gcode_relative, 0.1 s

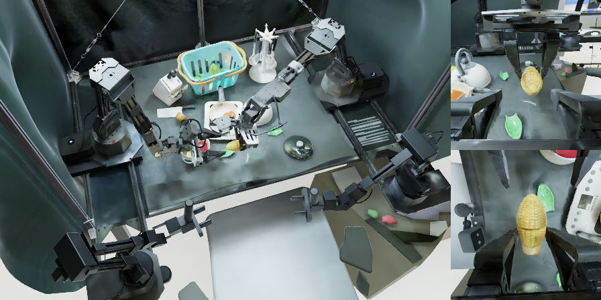R -197 32 104, 2 26 -96, 100 -7 1, 33. L -181 100 115, -9 -98 -16, -100 9 -2, 68. Camera -905 315 1212, 53 -17 -83, -30 -95 0

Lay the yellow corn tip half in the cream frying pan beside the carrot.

T1 G91 G1 X-0.5 Y0.0 Z-0.8 A0.0 B0.0 C0.0 S0.5
T2 G91 G1 X-1.1 Y-5.8 Z-1.1
